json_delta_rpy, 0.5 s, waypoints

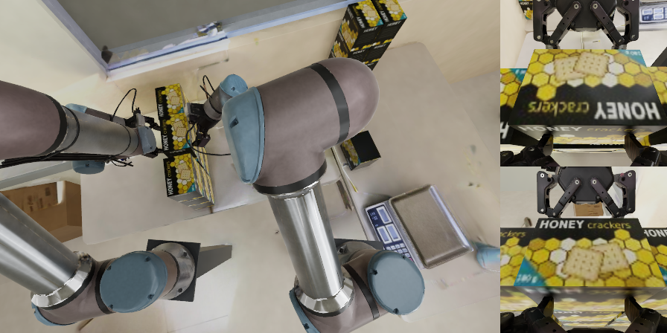R 470 255 345, -13 62 -78, 98 19 0, 88. L 445 360 345, 11 -51 -85, -98 -19 -2, 88. Camera 83 1 1175, 29 4 -96, -1 -100 -4

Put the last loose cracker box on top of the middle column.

{"right": {"position": {"x": -4.9, "y": 15.4, "z": -9.3}, "rotation": {"roll": 0.6, "pitch": 0.0, "yaw": 0.9}}, "left": {"position": {"x": -0.3, "y": 4.4, "z": -9.9}, "rotation": {"roll": -0.5, "pitch": -0.2, "yaw": -0.3}}}
